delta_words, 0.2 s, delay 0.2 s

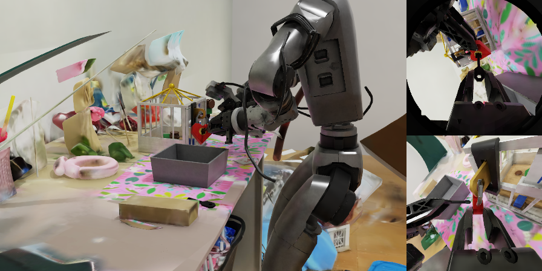R 17 296 1254, -70 50 -50, -30 43 85, 16. L 22 275 1188, -68 30 67, -5 89 -45, 17. Camera 368, 0 24 97, 100 0 0

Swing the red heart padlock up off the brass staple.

R close 16 L left 3 up 1 away 2 tipaway 0 close 17
